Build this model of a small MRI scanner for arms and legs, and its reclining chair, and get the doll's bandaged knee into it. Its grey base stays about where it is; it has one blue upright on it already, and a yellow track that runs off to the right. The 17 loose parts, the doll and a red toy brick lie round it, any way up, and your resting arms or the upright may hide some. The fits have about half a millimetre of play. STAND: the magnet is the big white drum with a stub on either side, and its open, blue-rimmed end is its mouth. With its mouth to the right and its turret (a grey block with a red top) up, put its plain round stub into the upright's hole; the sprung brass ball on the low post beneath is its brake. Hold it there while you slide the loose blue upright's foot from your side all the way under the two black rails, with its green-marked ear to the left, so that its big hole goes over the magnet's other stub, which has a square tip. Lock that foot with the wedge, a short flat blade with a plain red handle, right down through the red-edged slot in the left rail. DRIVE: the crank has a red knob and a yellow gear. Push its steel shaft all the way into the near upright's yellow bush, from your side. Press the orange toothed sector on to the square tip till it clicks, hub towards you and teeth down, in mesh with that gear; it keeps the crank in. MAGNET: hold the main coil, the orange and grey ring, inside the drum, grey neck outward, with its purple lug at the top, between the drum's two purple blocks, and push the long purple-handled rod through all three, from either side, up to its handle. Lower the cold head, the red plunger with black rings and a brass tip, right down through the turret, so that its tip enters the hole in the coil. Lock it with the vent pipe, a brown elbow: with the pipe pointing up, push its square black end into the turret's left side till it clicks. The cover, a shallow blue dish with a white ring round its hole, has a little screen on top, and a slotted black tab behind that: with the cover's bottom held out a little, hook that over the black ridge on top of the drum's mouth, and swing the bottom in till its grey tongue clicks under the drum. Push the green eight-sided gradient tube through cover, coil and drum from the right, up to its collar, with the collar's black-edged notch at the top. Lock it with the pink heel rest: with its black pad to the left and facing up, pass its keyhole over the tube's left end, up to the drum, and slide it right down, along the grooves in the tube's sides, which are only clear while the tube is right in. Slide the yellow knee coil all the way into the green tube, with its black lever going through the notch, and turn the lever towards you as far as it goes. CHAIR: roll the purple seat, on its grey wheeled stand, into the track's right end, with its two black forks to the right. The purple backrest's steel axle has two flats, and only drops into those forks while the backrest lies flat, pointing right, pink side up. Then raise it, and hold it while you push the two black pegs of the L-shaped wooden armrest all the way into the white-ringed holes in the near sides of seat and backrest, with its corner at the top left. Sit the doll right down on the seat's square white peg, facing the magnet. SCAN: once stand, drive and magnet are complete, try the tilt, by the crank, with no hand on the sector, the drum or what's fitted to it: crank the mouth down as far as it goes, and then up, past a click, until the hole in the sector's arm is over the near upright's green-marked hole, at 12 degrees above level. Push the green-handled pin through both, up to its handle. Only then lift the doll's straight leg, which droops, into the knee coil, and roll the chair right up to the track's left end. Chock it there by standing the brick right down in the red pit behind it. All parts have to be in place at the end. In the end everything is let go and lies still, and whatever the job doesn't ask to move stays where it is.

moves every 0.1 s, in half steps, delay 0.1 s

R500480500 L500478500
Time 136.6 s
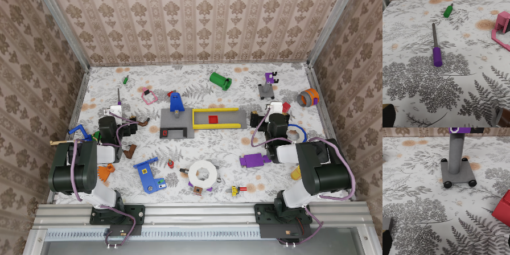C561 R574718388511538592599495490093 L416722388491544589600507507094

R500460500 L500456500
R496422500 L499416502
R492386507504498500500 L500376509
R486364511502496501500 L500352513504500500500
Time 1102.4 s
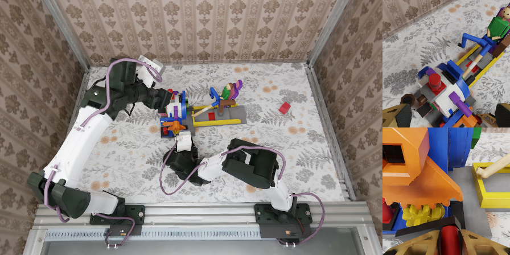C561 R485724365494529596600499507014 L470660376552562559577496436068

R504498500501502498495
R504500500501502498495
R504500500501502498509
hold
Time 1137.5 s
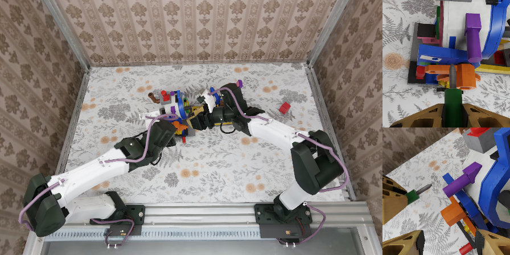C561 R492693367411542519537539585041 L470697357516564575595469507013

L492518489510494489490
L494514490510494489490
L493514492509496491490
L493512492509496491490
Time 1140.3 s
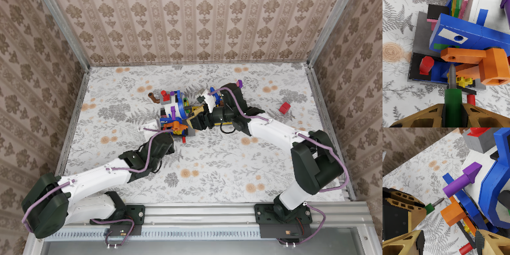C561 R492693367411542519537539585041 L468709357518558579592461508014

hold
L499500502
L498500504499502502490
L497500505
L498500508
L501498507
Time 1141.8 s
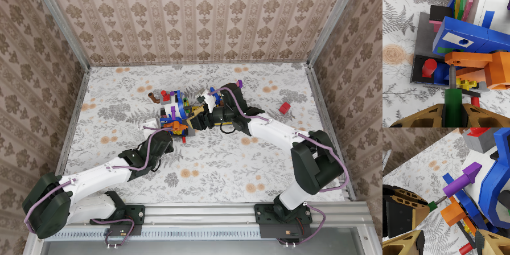C561 R492693367411542519537539585041 L467710359518559578592463507014

L505492503
L503492504
L504492502
L504492502
L504494502
L502496501
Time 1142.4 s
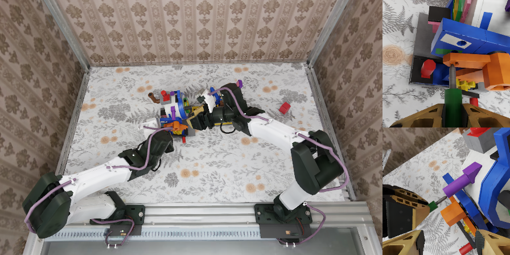C561 R492693367411542519537539585041 L468709359518559579592462507014

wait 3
L499500502
L500500504
L499500506
L501500507
L500500509
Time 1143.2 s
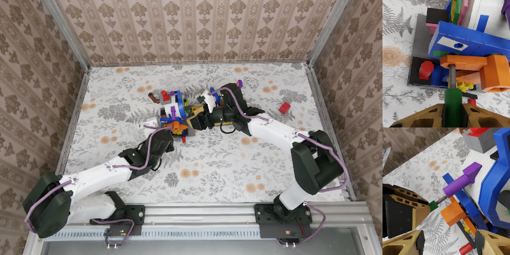C561 R492693367411542519537539585041 L468709359518559579592462507014

L499500511
L498500510
L498500508
L498498504
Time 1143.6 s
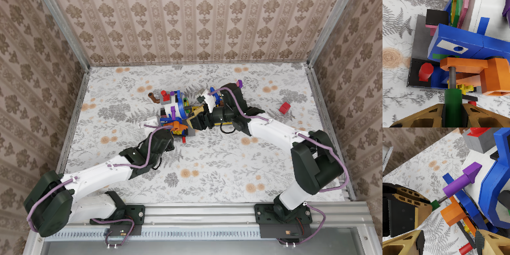C561 R492693367411542519537539585041 L468709360518559579592462507014

L498498504
hold
hold
hold
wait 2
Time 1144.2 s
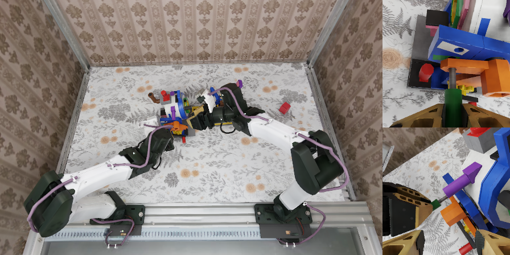C561 R492693367411542519537539585041 L468709360518559578592462507014

L498498508
L498498513503498499490
L499498517
L500498520
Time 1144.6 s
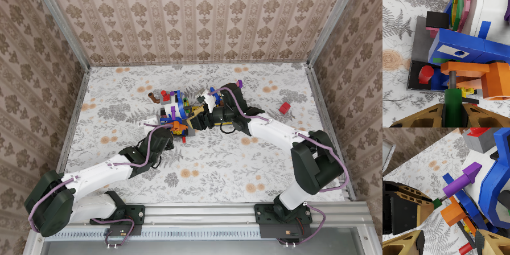C561 R492693367411542519537539585041 L468709361518559579592462507014

L498498519
L498498519
L499498517
L499498517
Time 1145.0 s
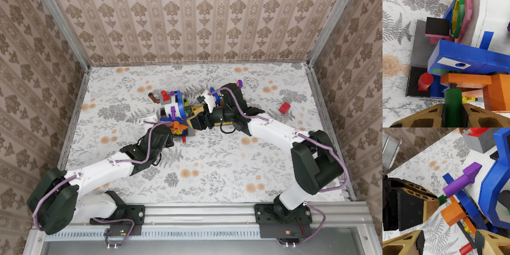C561 R492693367411542519537539585041 L468709364518559579592462507014

L499498511
L499498506
L500496504
L500498504
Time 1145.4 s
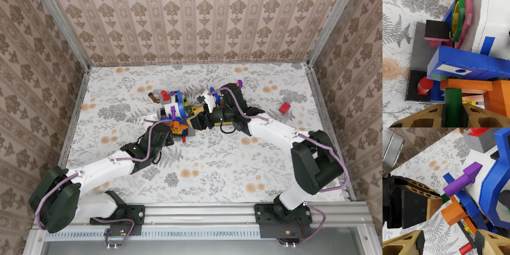C561 R492693367411542519537539585041 L468709366518559579592462507014

L500496504
L498496504
L498498504
L498496504
L498496504
L499496502
L499498502
L499498502
L499498502
L499496506
L498496508
L499496506
L499496506
L499496506
L499496506
L499496506
L499496506
L499496506
L499496506
L499496506
L499496506
L499496506
L499496506
L499496506
L499496506503498499523
L499496506503498499523
L500496504503498499518
L499508493
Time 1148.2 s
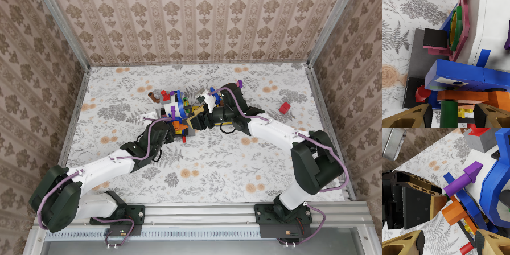C561 R492693367411542519537539585041 L468707368518557580591460507035

L497514488496502505500
L497516488496502505500
L497508479496502505500
L495502469496502505500
L492496461494502504500
L489490457494502504500
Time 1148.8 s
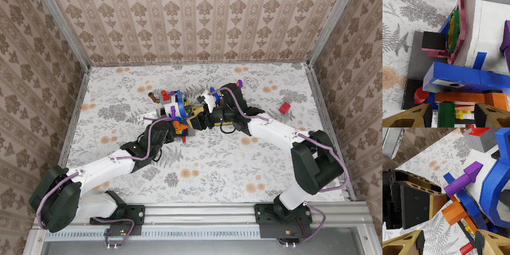C561 R492693367411542519537539585041 L468706366519556581592461506035

L485486453
L484486450495498502500
L486492460495498502500
L486498473495498502500
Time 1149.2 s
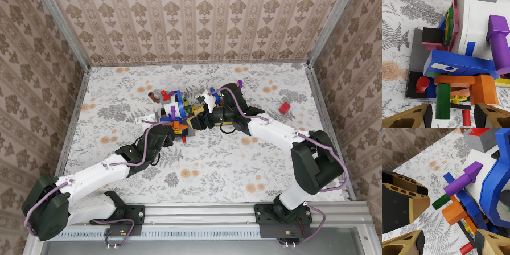C561 R492693367411542519537539585041 L467703362519556581592461505035

L486506482495496502500
L491506487495498502500
L493504488
L494502488
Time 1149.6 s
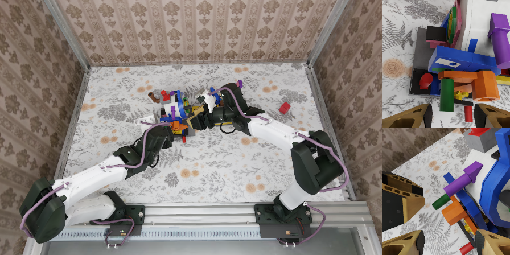C561 R492693367411542519537539585041 L466703361518557580592462506035

L496502489
L497500492
L498502495
hold
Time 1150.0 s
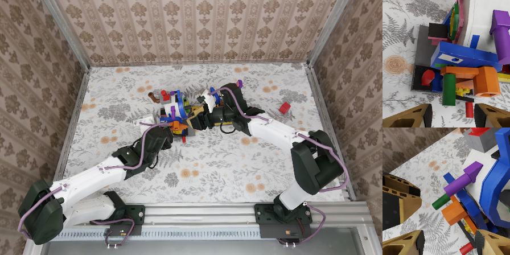C561 R492693367411542519537539585041 L466703359518558580592462507035

hold
hold
hold
R513482506503506495500
R526464510504514491500
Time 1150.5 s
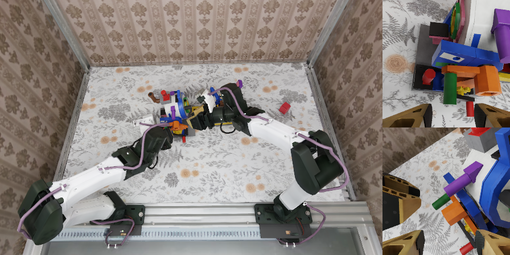C561 R492693367411542519537539585041 L466703359518558580592462507035

R541440517508522484500
R554420521511528481500
R554426521511526481500
R561436520509528476500
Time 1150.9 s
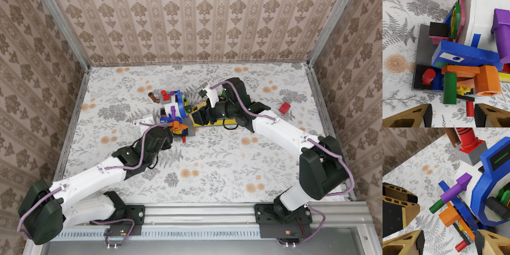C561 R495684369415546527545534582041 L466703359518558580592462507035

R564448519505530471500
R565452517505528471500
R569444517506530469500
R572442516506530469500
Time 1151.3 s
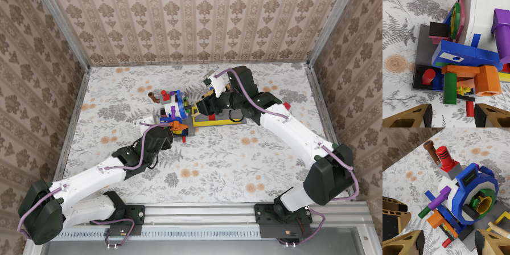C561 R502673373424552539558526577041 L466703359518558580592462507035

R565450513507526472500
R566456511505526471500
R566462509503526470500
R554474508502520477500 L509486504505502504500
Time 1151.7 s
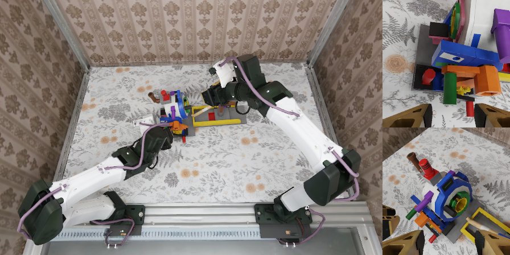C561 R508663375435557549568517571041 L466703359518558580592462507035

R539496507500514482500 L516468508510506511500
R527522504496508485500 L526452515516510517500
R521522503496506489500 L532436522523512522500
R517514506498506490500 L538432527525512527500
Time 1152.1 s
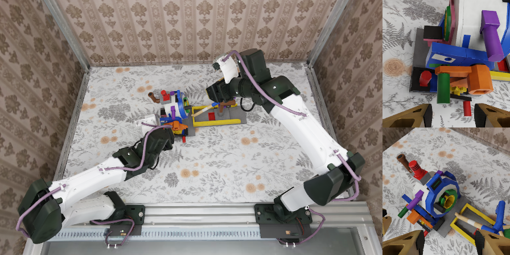C561 R512659376440560553573513567041 L468700359518555581594466502035

R514512507499504493500 L540436528526512530500
R511510505501504494500 L541442530527512531500
R506506505 L543442531529510532500
R503504504 L544446532530510530500
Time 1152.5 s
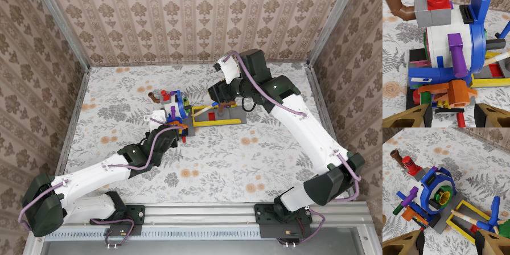C561 R514660376443562554574511566041 L473694361517549586598480492035

R500504500 L546448533531508528500
R498504499 L542454533528506524500
R498504499 L541458530527504522500
R498504499 L537460529523504517500
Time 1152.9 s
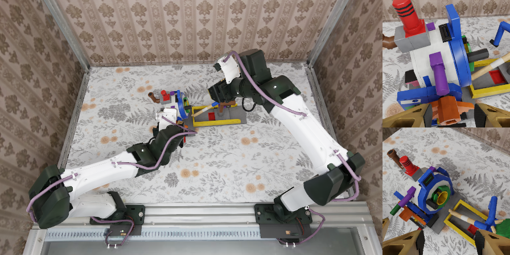C561 R514660377444562555575510566041 L478690363514542590599497486035

R498504499 L535464525520504514500
R498504499 L531466524519502511500
R498504499 L532468522517502510500
R498504499 L534472523517502510500
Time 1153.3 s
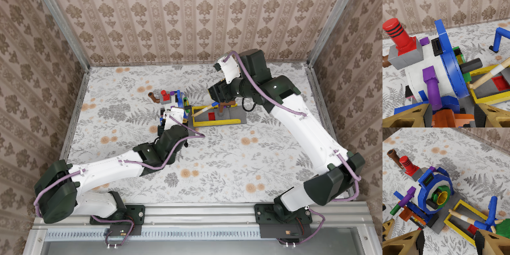C561 R514660377444562555575510566041 L482689365513535593598508484035

L534474523515502510500
L528474520514502504500
L523474517509502500500
L518474513508500497500
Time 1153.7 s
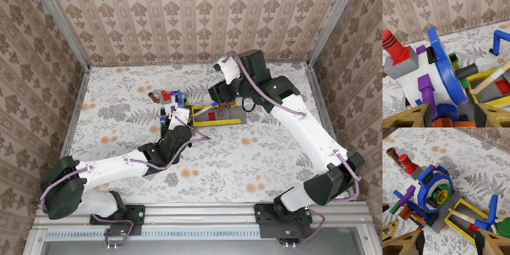C561 R515661376444563554575510566041 L483688366512532594598514483035

L518478513505500498500
L516480512
L518482513
L515486510
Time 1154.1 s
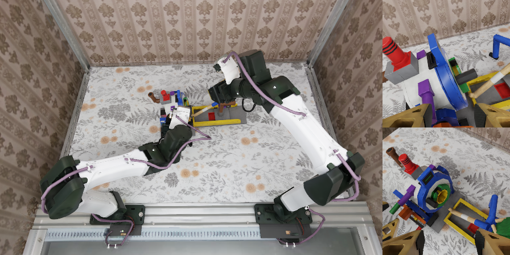C561 R515661376444563554575510566041 L485686367512530595598514483035

L508494506
L504498502
hold
hold
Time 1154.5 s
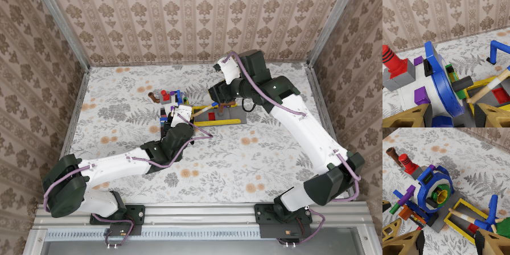C561 R514661376444563554575510566041 L486685368512530595598513483035

hold
L513502506507502508500
L525502512512502517500
L535504514517502526500
L537500515518500526500
L534494516521500526500
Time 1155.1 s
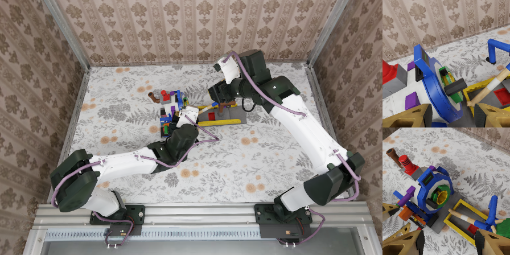C561 R514661377444562555575510566041 L490688370511527596596524483035

L533492518522498524500
L533494518521498526500
L533498518521496526500
L534502516518496526500
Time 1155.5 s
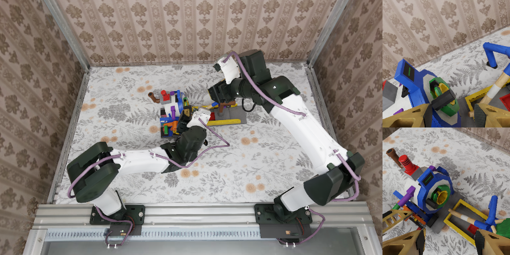C561 R514661377444562555575510566041 L496690372508519598591539485035

L534508516518496526500
L533514515517494526500
L533518515516494523500
L529522514514494522500
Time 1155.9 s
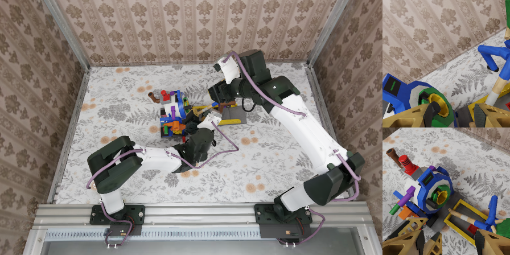C561 R514661377444562555575510566041 L502693375503512599584553491035

L527522513513494519500
L525526512511494519500
L524528509509496518500
L523530508508496517500
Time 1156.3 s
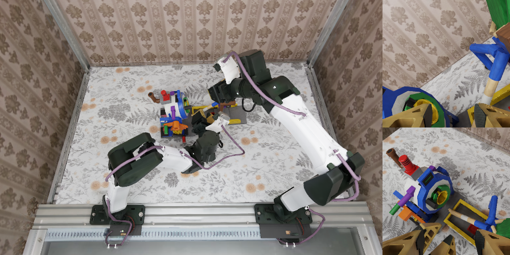C561 R514661377444562555575510566041 L507699378499507600578562497035

L521532508506496516500
L519532507507496514500
L517532506505498513500
L514532504504498511500
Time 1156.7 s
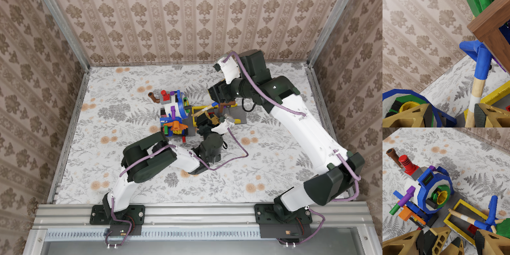C561 R514661377444562555575510566041 L511704379496503600573569501035

L513528502502500510500
L509520500501500507500
L509520500501500507500
L508522502501500507500
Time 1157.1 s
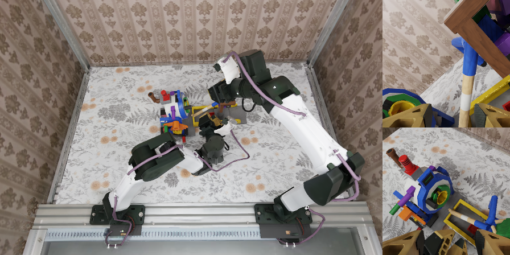C561 R514661377444562555575510566041 L512707380494501600570571503035

L508526502501502507500
L509528500498502508500
L509526500499502506500
L511522501499502506500
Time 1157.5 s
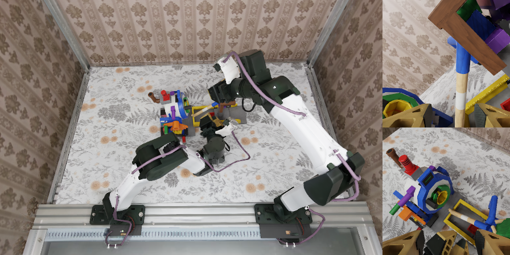C561 R514661377444562555575510566041 L513709381493500600568573505035

L507520499499502506500
L505518498499504506500
L504514497
L504514497
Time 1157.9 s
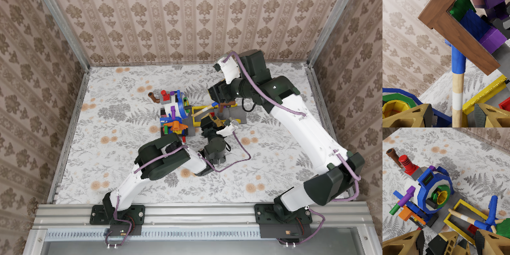C561 R514661377444562555575510566041 L514710381492500600568574506035

L504516497
L505516498
L503516499
L503512499
